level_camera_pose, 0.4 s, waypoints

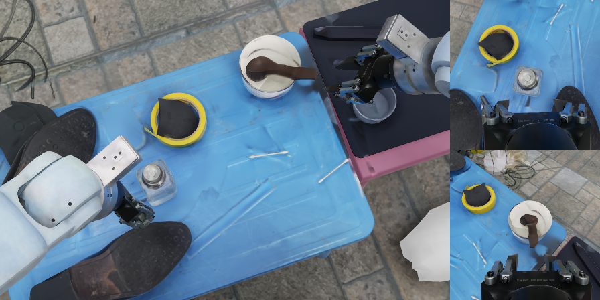R 177 1057 444, -45 85 28, 48 -3 88, 43. L -143 1091 261, 18 95 23, 64 6 -76, 75. Camera 1196, 0 96 29, 100 0 0
R544764361455585528548497588043 L464773315518595523564506424075

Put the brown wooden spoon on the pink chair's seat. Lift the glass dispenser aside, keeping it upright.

R542766365464591519543498590042 L467773319517597516556504418074
